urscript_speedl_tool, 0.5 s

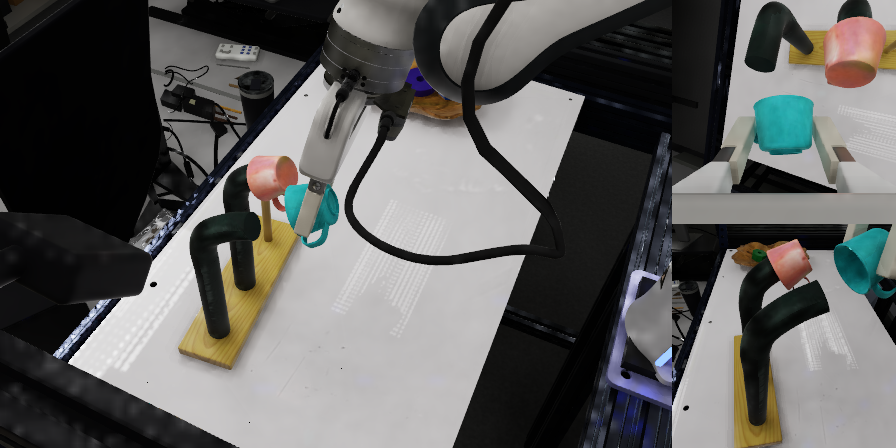R -23 563 523, -27 94 -22, 23 28 93, 57. Camera 870, 0 75 66, 100 0 0

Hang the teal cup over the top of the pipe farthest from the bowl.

speedl(in_tool([0.022, -0.039, 0.011, -0.10, -0.02, 0.17]), a=5)
rq_move(203)
